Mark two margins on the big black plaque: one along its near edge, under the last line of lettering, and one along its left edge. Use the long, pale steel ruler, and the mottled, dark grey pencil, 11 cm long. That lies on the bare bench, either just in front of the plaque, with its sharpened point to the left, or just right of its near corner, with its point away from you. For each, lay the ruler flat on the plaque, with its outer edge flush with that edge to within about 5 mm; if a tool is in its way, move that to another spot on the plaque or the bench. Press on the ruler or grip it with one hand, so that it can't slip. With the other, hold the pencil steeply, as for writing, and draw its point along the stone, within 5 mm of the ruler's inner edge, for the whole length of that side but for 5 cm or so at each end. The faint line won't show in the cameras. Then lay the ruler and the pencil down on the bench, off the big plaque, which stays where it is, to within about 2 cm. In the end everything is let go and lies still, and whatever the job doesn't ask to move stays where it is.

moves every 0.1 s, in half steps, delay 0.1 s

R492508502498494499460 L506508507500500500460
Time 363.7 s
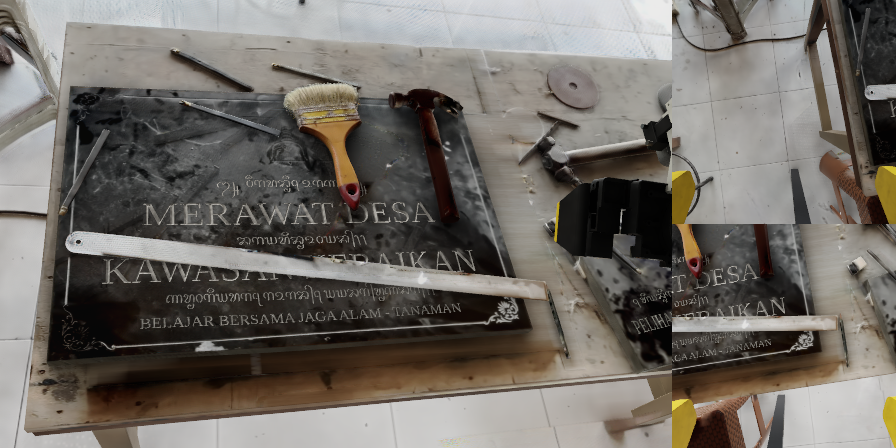C557 R587602318500588547600500499095 L411601318501588548600500499094

R485514504497488497460 L512516513498502501460
R468532511492476494470 L527536530496502501460
R453544517491464490490 L535548546496502501474
R436562525488448487495 L549568568496502501484
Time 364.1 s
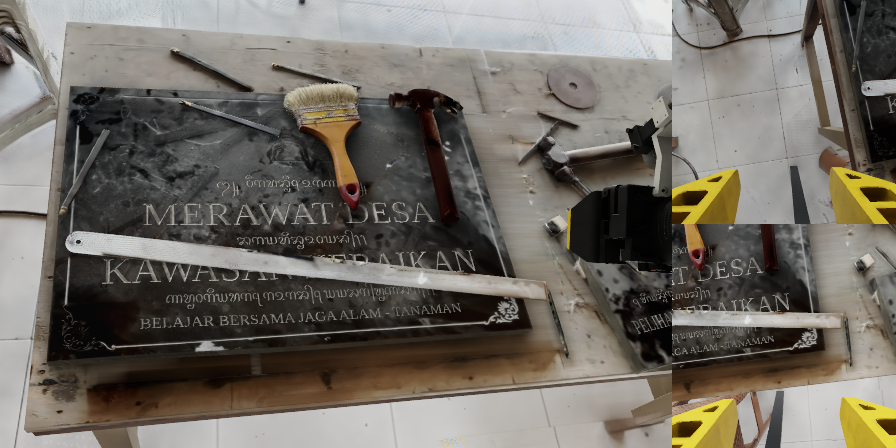C557 R583606318497590543600499508047 L416606320503590544600499494034

R428574532488438485500 L556580584496502501500
R419582536488430485500 L560584594497502503500
R415582537490426484500 L562584599499500502500
R413580538493424488500 L562584601501500502500
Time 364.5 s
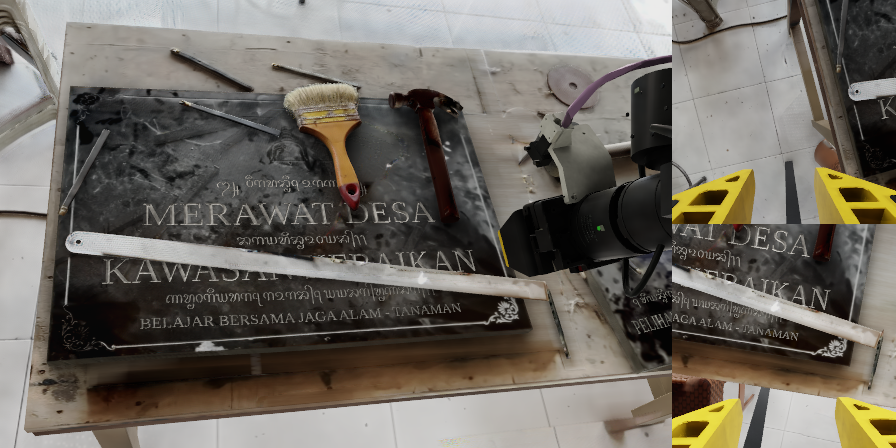C557 R570619322490594532591496540047 L427621331505593537599499488031

R413580538493422489500 L564586599501500502500
R411582538494420493500 L564588599501500502500
R406584536495418497500 L566588598501502502500
R401586533496418501500 L565588596501502502500
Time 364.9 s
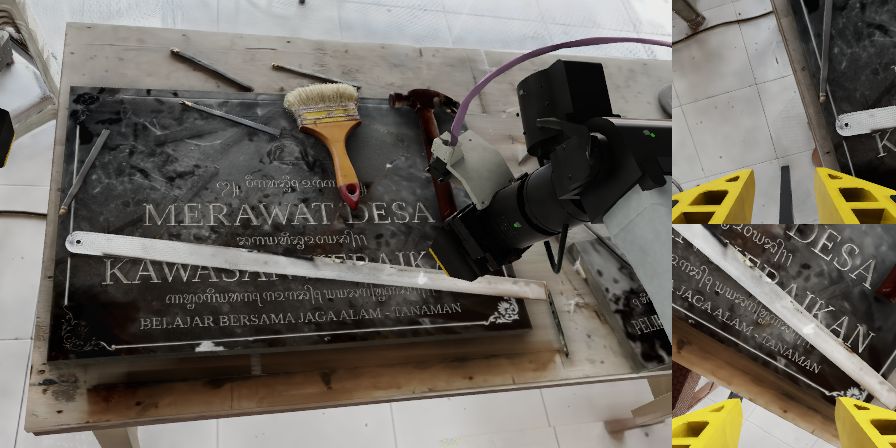C557 R557632327486597521569494572047 L438638343505595530599499484031

R399586531495416505500 L566580600502502501500
R400588529496418509500 L561570596504502501500
R404592528497418511500 L554568587506502498500
R414584525499426513500 L541558568504500499500
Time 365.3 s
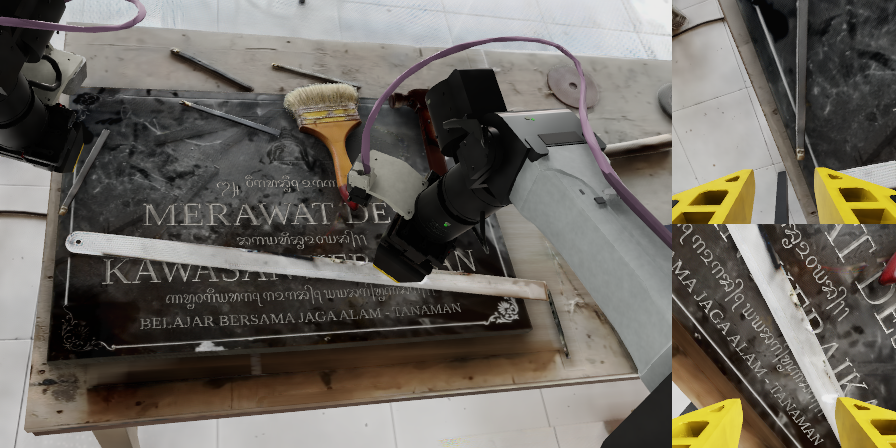C557 R544648331479597509536499593047 L449654356506596526598499480031

R419580522502434514500 L531550554
R435562520504448514500 L521530540
R446550516504460514500 L514516529506498500500
R461532510503474512500 L508502523506498500500
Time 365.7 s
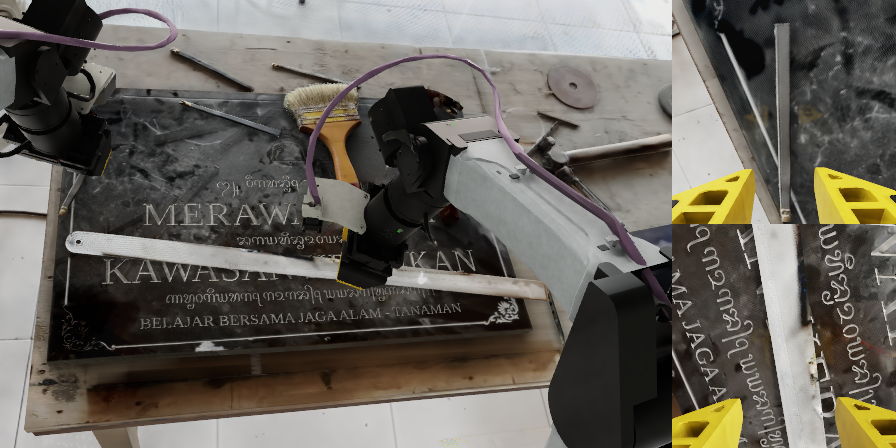C557 R535660334475597503510500599047 L452662360506596526598499480031

R470522504501482510500 L505498519506498500500
R477510498498488509500 L505498517
R481508493496492507500 L502498516
R485508490493494506500 L502500514
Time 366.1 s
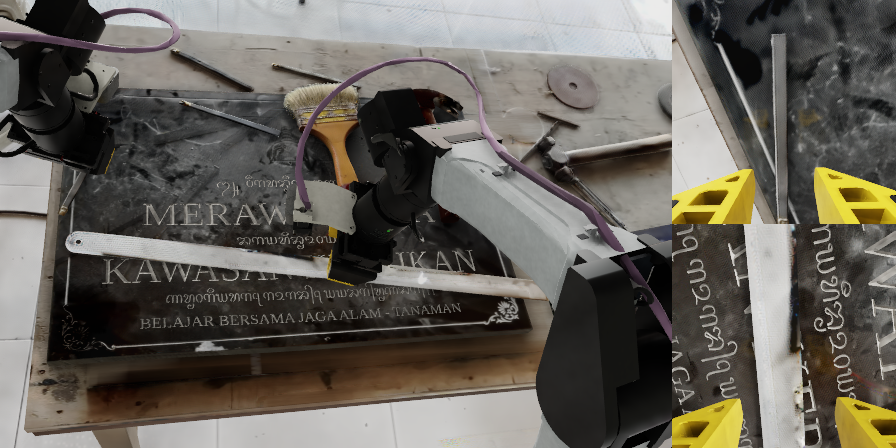C557 R533662337473596504505497600047 L453661361507596527598499480031

R486508487493494504500 L501500512
R488508487493494504500 L503500510
R488508487493494504500 L501500504
R491506488493496504500
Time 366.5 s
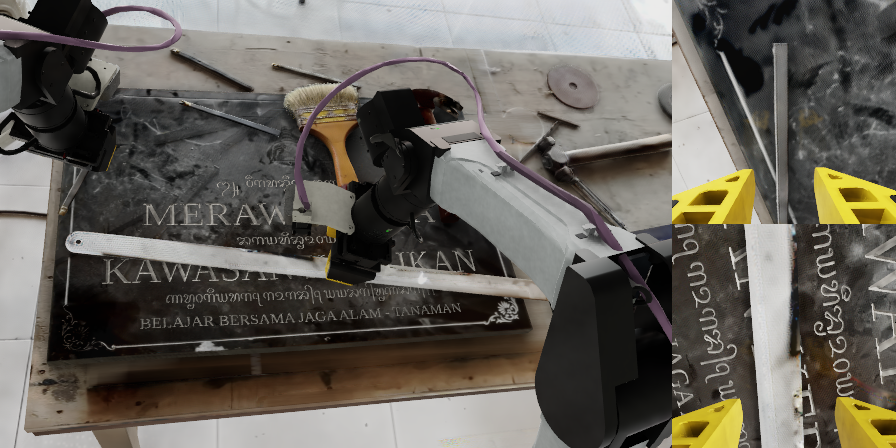C557 R532663336472596503504498600047 L453661362506596528598500480031

R494504491
R497500495
R499498496
hold
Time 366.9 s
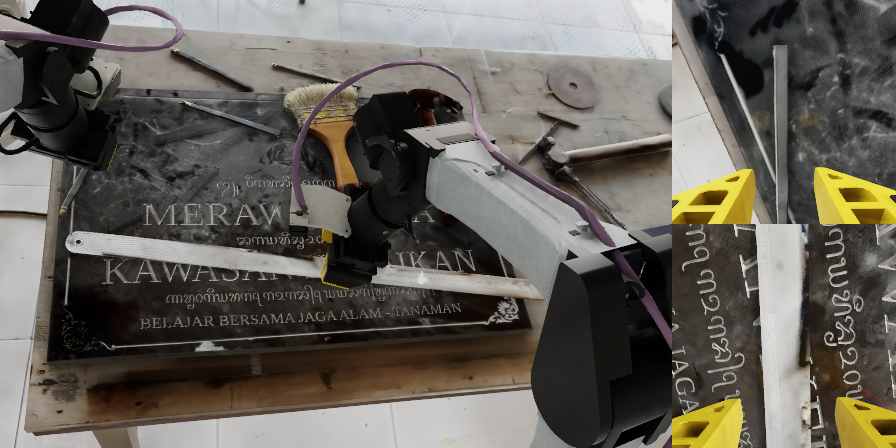C557 R531663335470595501503500600047 L453661363506596528598500481031

hold
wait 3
R501502502 L499504502
R501508502 L499510502
R503518503 L497524505
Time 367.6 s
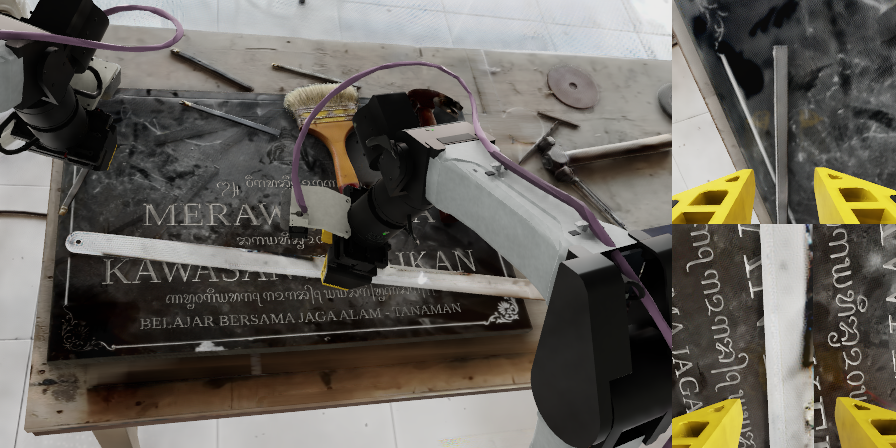C557 R531663335470595501502500600047 L453661363506596529598500481031

R503526503 L497534505500502500500
R504528501 L498536501
R505530497499500498500 L497538495
R505530497 L498536492
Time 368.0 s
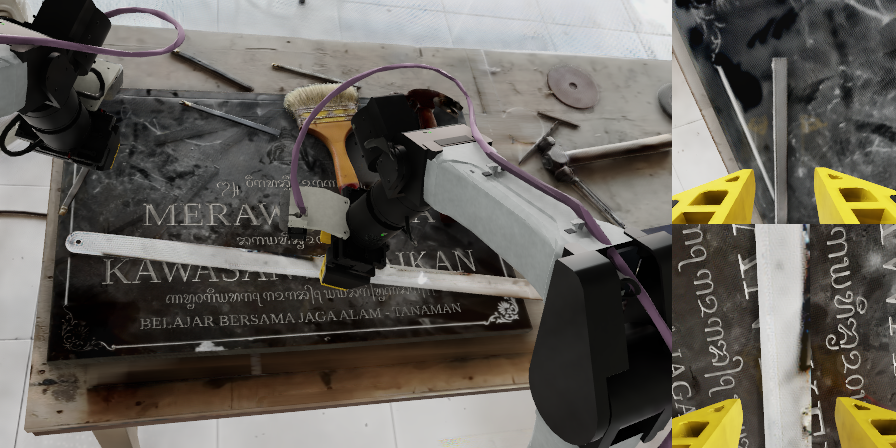C557 R531665335470595501502500600047 L454664364506595530598500481031

R506530498 L496536493
R506528498 L498536492
R506528498 L497536490
R506528498 L497536490
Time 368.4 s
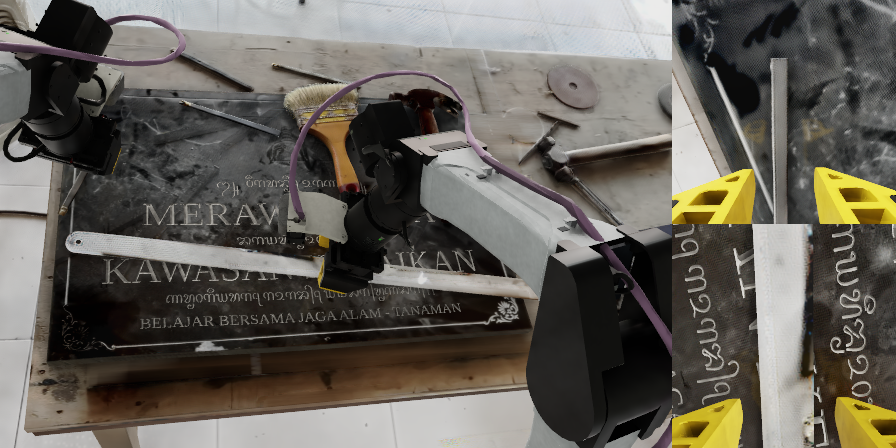C557 R531667335470595501502500600047 L454667365506595531598500481031

R505526497 L497532488
R505522497 L497528488
R507518496 L497522488
R505516497 L497520488
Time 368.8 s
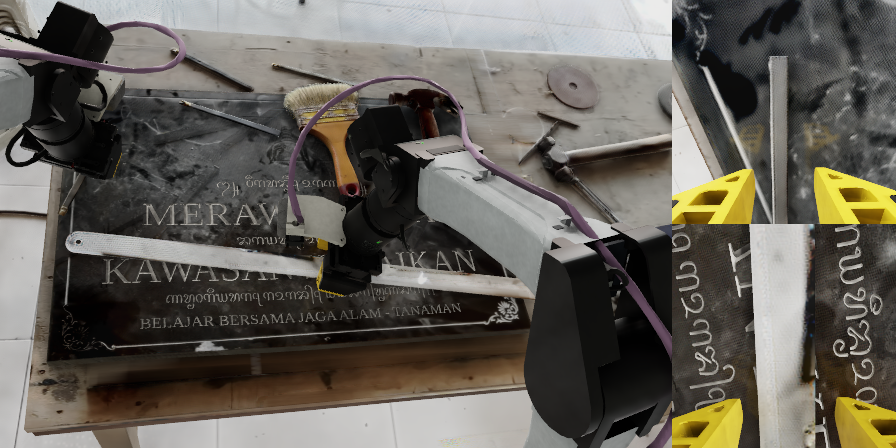C557 R531669336470595501502499600047 L454668365506595531598500481031

R507516496 L497520488
R507516494 L496520486494504502500
R507514494 L497518488496504501500
R504508499 L498510492
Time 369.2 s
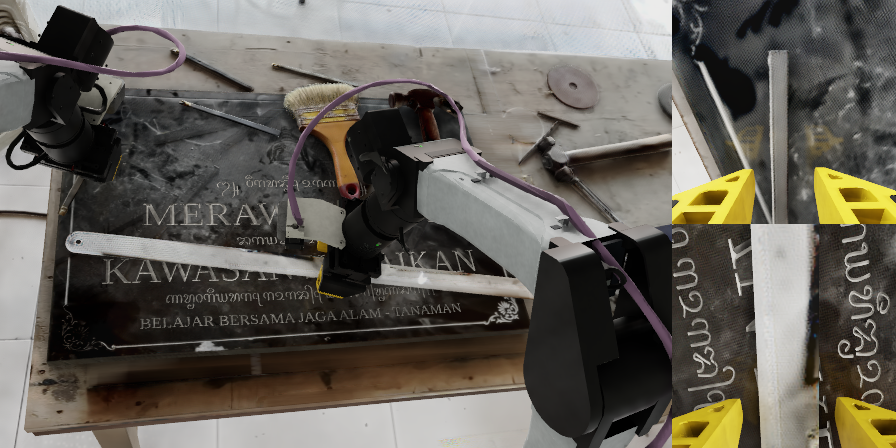C557 R531670335470595501502500600047 L453670364506595529598500480031

R504504501 L499506496
R504504501 L498506494
R504504501 L498506494
R504504501501500498460 L498506494498500499469
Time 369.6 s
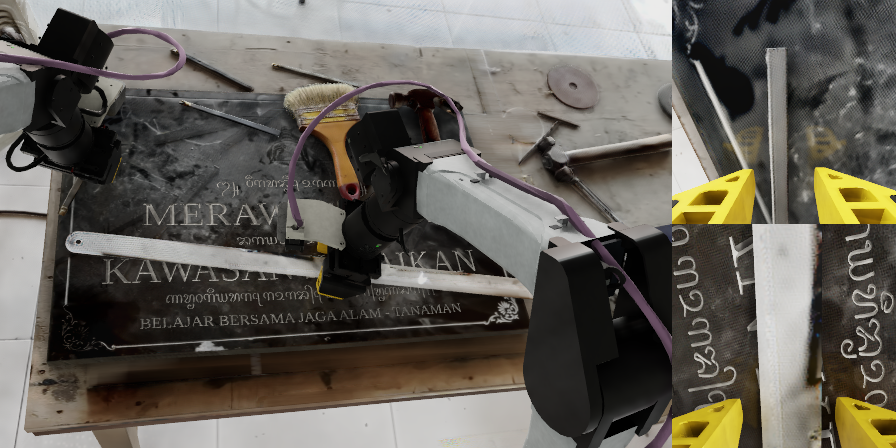C557 R531670335470595501502500600047 L454670364506595530598500479031

R504504501501500498460 L498506492496500499469
R504504499499500498472 L496506493496500501488
R505504497499500496472 L495506491496500501492
R505504497499500496472 L495506491496500501492
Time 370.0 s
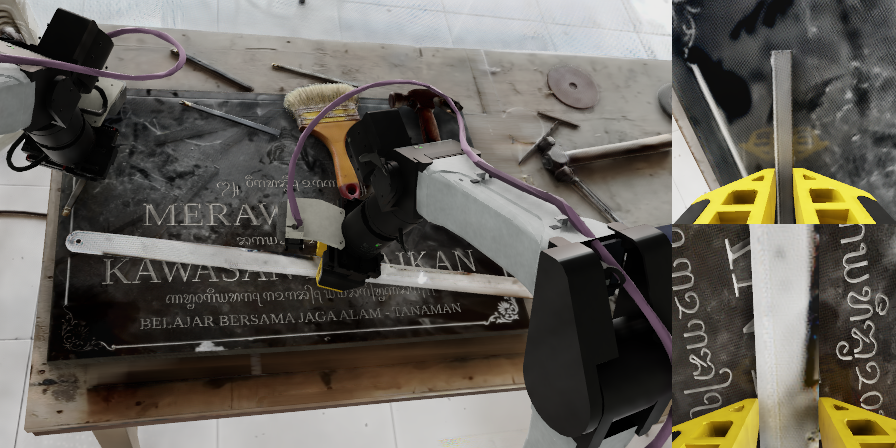C557 R531670335470595501502499600029 L454670364507595531598499479008

R505504497 L495506491496500501492
R505504497 L495506491
R506504498 L495506491
R506504498 L495506491
R506504498 L495506491
R506500498 L495504491
R506494498 L495506491
R504478499 L495506491
R504462499 L495506491
R504462499 L495506491
R504452501 L495506491
R502446506 L495506491
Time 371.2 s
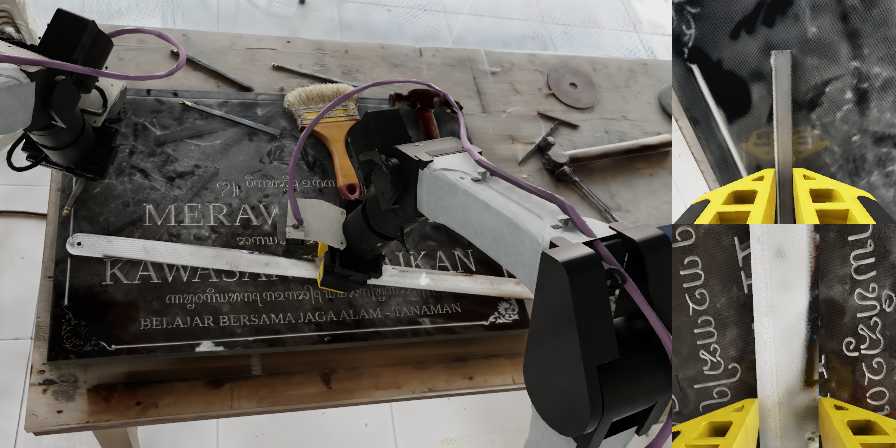C557 R532669334471596499502502600030 L454670364507595531598499479008

R500440508 L495506491
R499438511506500500490 L495504491
R497436511509500504490 L495506491
R495436512509500504490 L495506491
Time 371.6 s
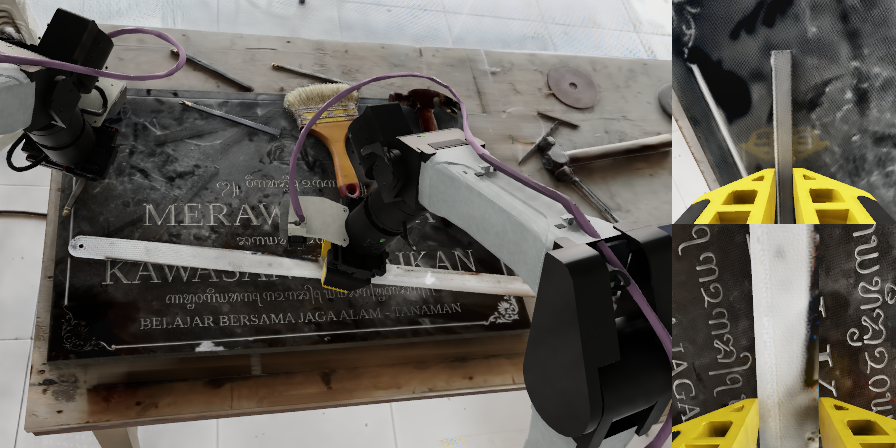C557 R532667334473596497502504600030 L454670364507595531598499479008

R495434514512500505490 L495506491
R494430516512500505490 L495506491
R494434518514500505490 L495506491
R494438516514500505490 L495506491
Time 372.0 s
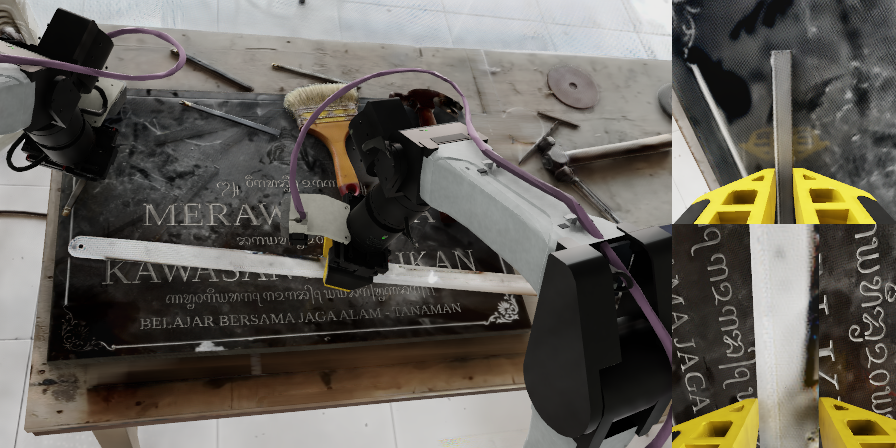C557 R533665333473596495502505600030 L454670364507595531598499479008

R494442516514500505490 L495506491
R494444516514500507490 L495504491
R492444517514500507490 L495506491
R493444519514500507490 L495506491
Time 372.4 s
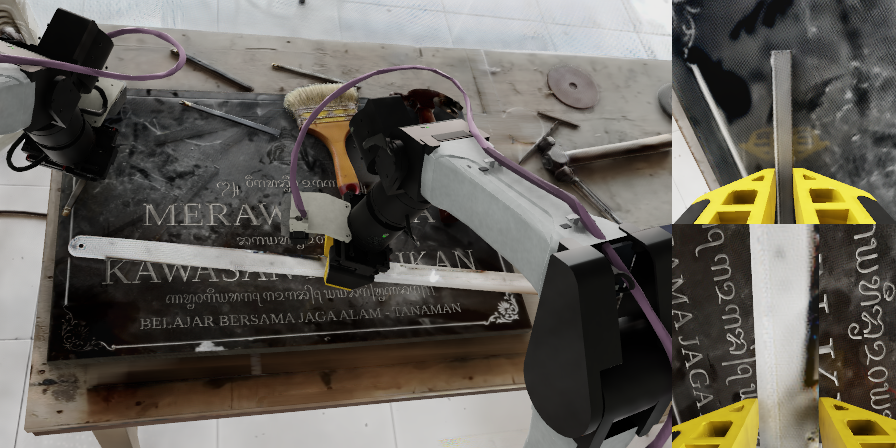C557 R533664333473596495502505600030 L454670364507595531598499479008

R494450516514500507490 L495506491
R495468512509500504490 L495506491
R499492502 L495504491
R500506500 L495506491
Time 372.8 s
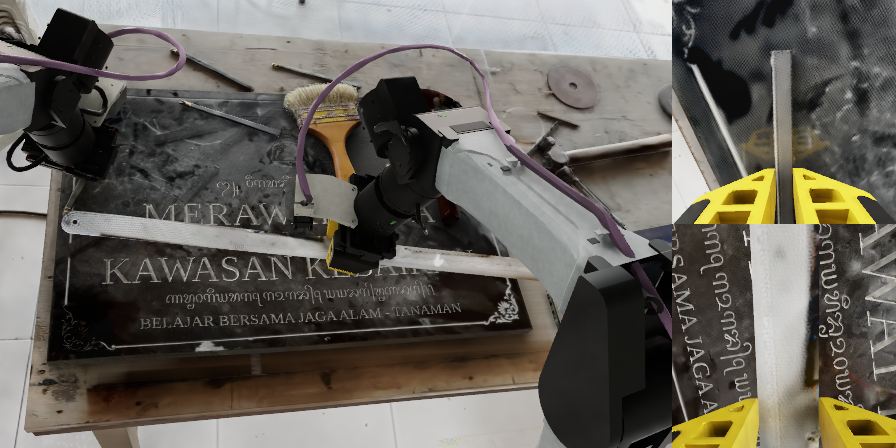C557 R532657335471596503502498600030 L454670364507595531598499479008

R499510498 L495506491
R499510498 L495506491
R500510500 L495506491
R500510500 L495506491
R500510500 L495506491
R499510498 L495506491
R499510498 L495506491
R499508498 L495506491
R499508498 L495506491
R499504498 L495506491
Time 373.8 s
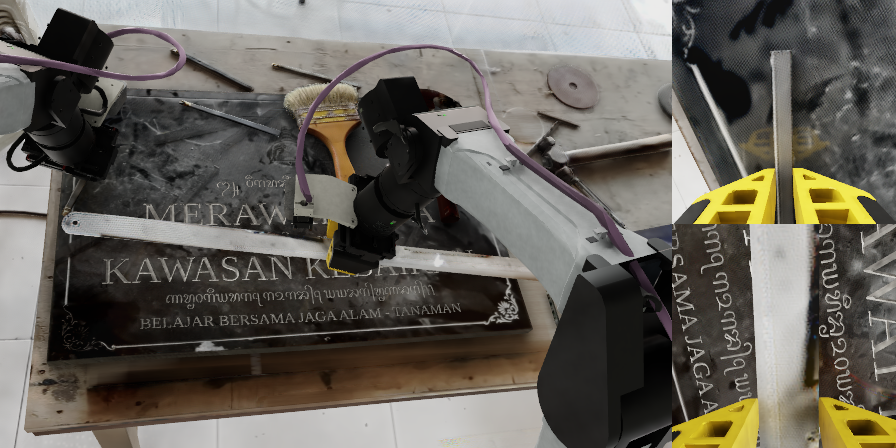C557 R532658335471596501502499600030 L454670364507595531598499479008

L495506491
L495506491
L495506491
R497502490 L498488499500500500492
R493504481498498501490 L500472506504500499492
R485508459498494501490 L510448514510500497492
R478508440501490502490 L520424520514500496492
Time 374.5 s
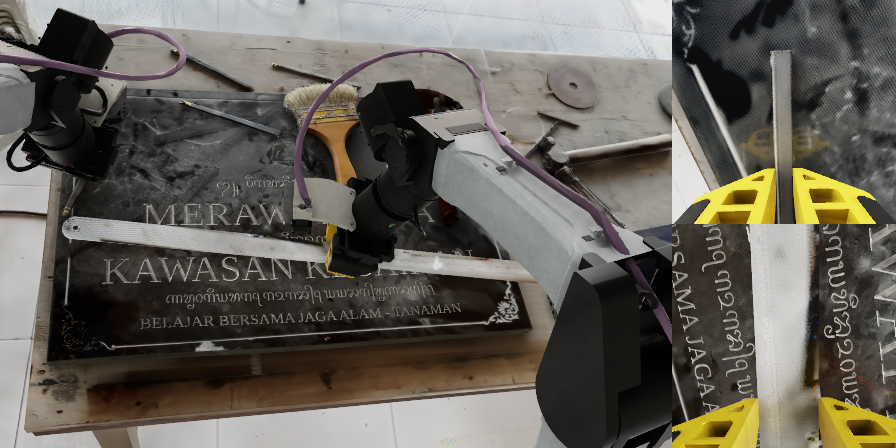C557 R532660333472596499501501600030 L454670364507595531598499479008

R473504429502486501490 L540404525515500494492
R472490433507488504490 L558386532521498492492
R472484450510490506490 L565386532523498492492
R475486455510492506490 L578414514513498494492
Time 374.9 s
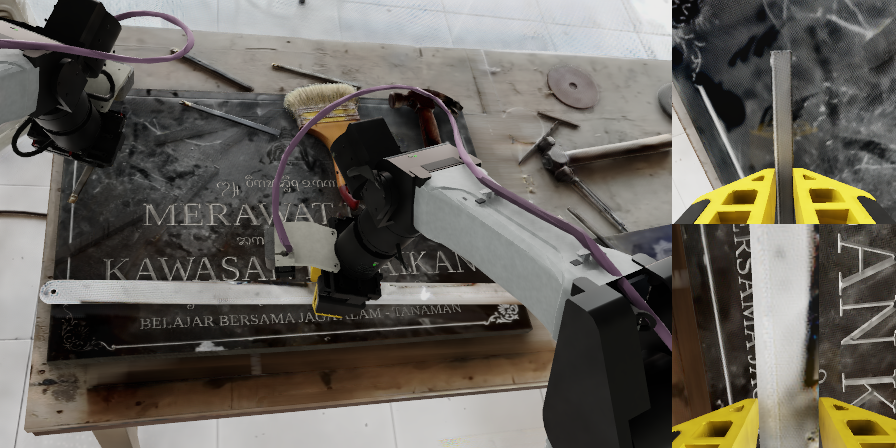C557 R528663321473596495492503600030 L460662367509594534597499477008

R478490458508494506490 L577438502505496497492
R481492462505496505490 L572456499501494498492
R487488476505498505490 L549476499498492499492
R490486486505500505490 L536492496496492501492
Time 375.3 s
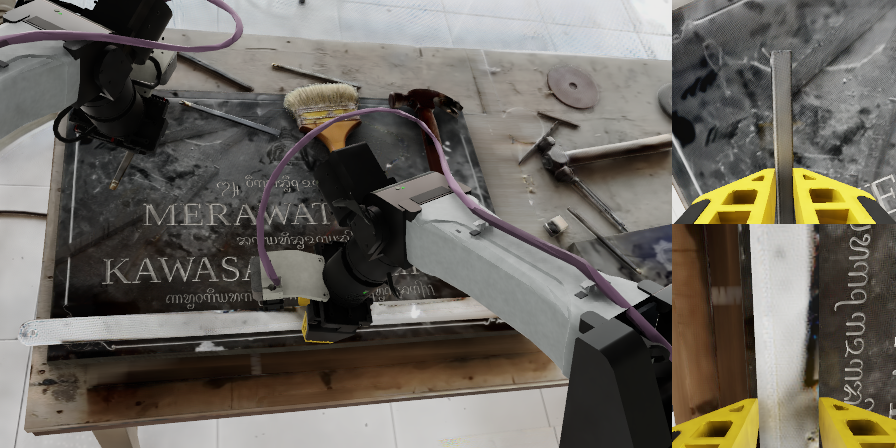C557 R525664314473596494487503599030 L472656367511593535597498475008

R491486490507500504490 L531492498496492501492
R493486488505500505490 L532486502500492500492
R493486488505500505490 L531480506502492499492
R493486489505502503490 L532478504502494499492
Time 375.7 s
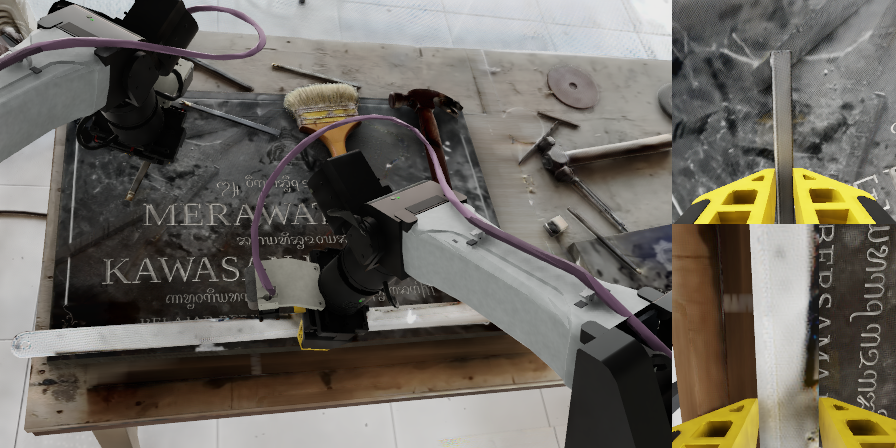C557 R524665313473596494486502599030 L475659365509595530597498477008

R494484493505502503490 L528482503
R495484495 L519486503501494502492
R499484498505502503490 L515490502
R500484500505502503490 L515490502501494502492
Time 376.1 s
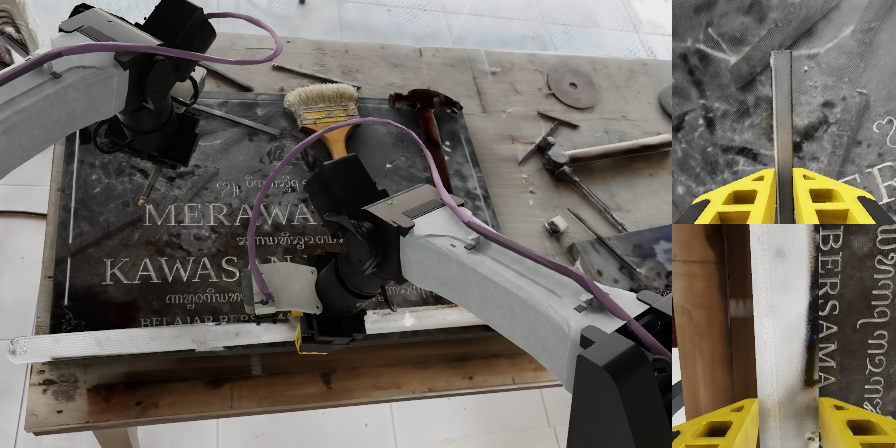C557 R524665312473596494486502599030 L478660364508596528597499478008

R499484498505502503490 L513488501
R500484500505502503490 L512482505
R500486500 L511476510506496498492
R500492500 L509476512506496498492
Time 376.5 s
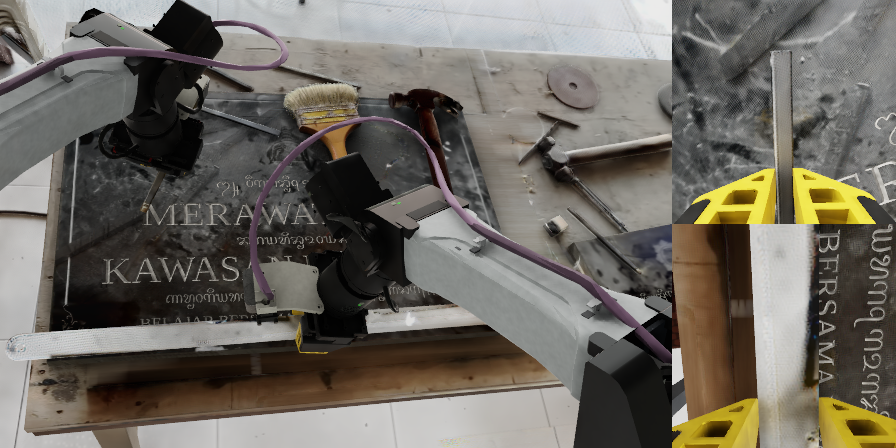C557 R524663312471596496486500599030 L478661363506596526598499478008

L509476512506496498492
L509476512506496498492
L508480508506496498492
L505488505
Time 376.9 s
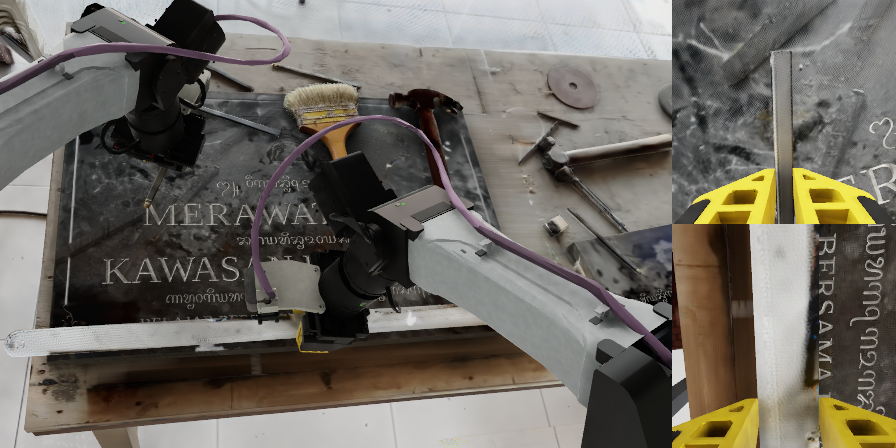C557 R524663312471596496487500599030 L479659364507596528598499479008

L502496501
hold
L499496502
hold
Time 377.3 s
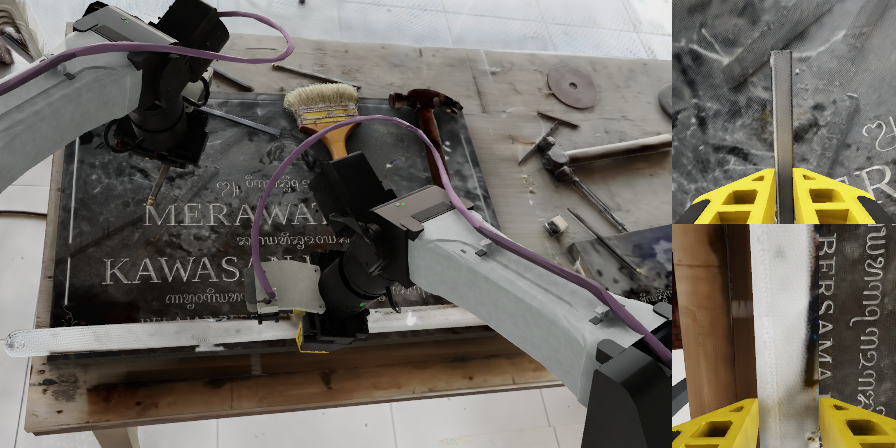C557 R524663312471596496487500599030 L480658364506596528598499480008

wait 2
R500506500 L500504500
R498510501 L500508500
R499522502 L500520500
R499530502 L501532502
R501534502 L500542500
R501536502 L498544501
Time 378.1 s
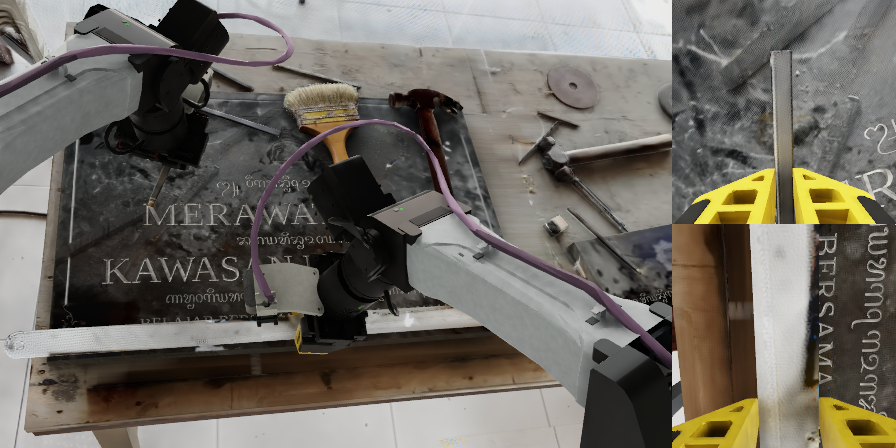C557 R524665312471596497487499599030 L480660364506596528598500480008

R501534504 L501542502
R501530504 L501536504
R501524502 L503534503
R501522502 L501536502
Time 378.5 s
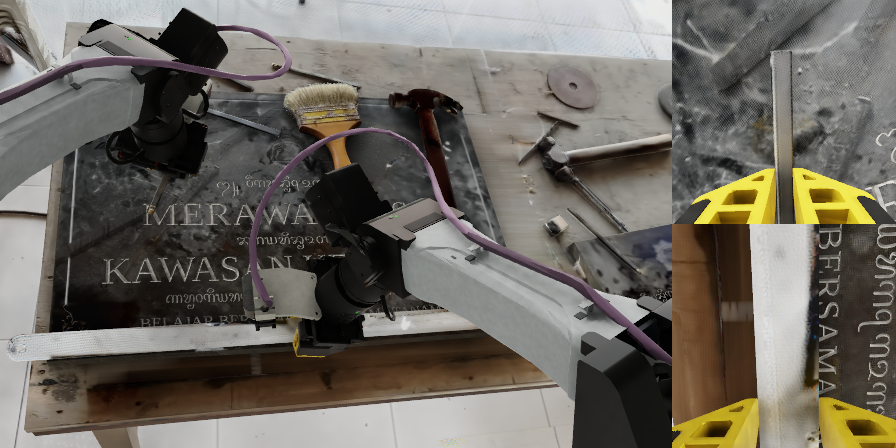C557 R523667312470595498487498599030 L480664365506596529598499480008

R502520499 L500532500
R502520499 L498530501
R503518497 L500530500
R503518497 L499528498
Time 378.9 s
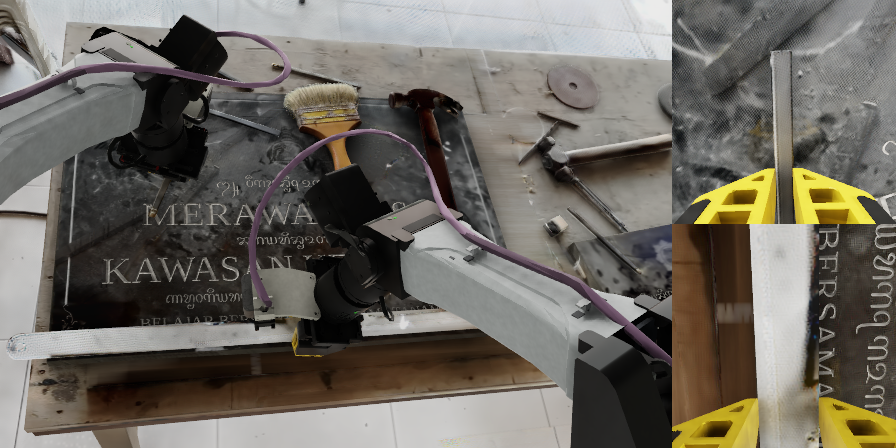C557 R523668312470595498487498599030 L480666365507595529598499480008

R503518497 L499528496
R503516497 L497524497
R503514497 L497520497
R502508499 L497518497
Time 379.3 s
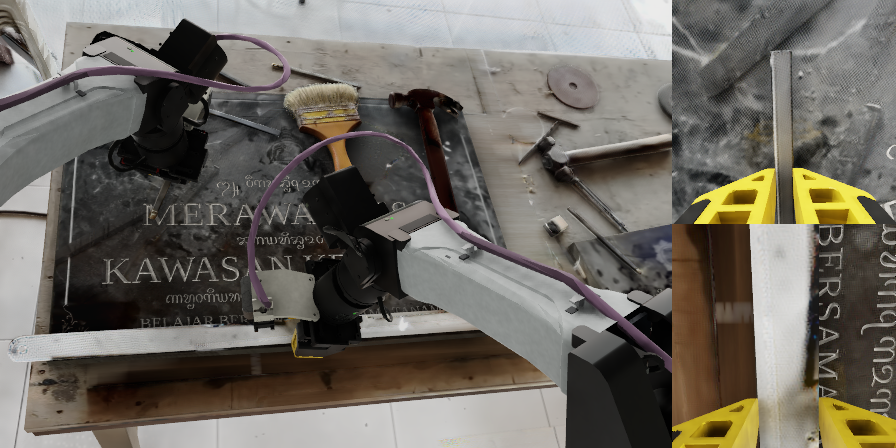C557 R523669312471596497487500599030 L480667365507595529598499480008

L499518496
L499516496
L499510498
L500504500
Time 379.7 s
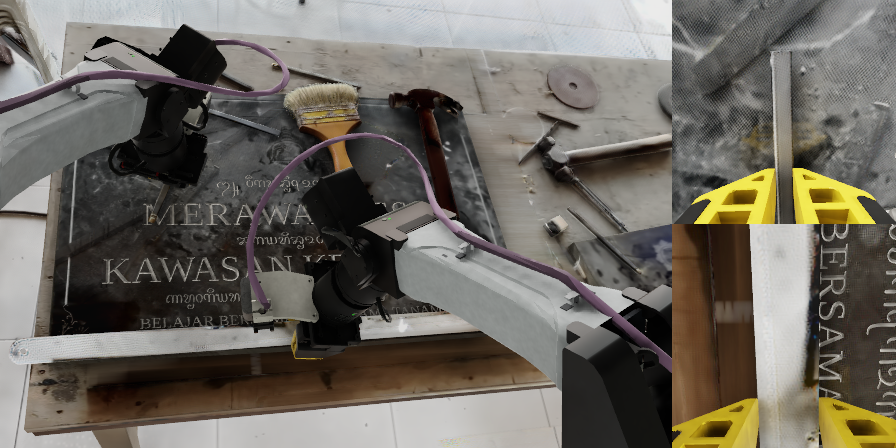C557 R523670312471596496487500599030 L480669365506596528598499480008

hold
hold
hold
hold
R502500499500502500531 L500500500500502500540
